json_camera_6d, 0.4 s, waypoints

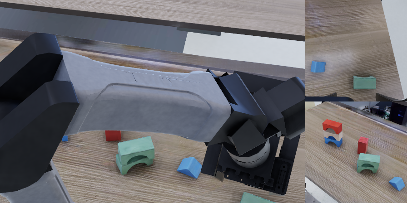R 147 130 772, 25 25 94, 92 23 -31, 74. Camera 764, 0 -65 -76
{"arm": {"position": [0.147, 0.130, 0.772], "rotation": [0.288, -0.941, 0.176, 0.925, 0.225, -0.307], "gripper": 0.074}}

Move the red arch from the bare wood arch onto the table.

{"arm": {"position": [-0.032, 0.054, 0.777], "rotation": [0.174, -0.954, 0.245, 0.979, 0.141, -0.147], "gripper": 0.074}}
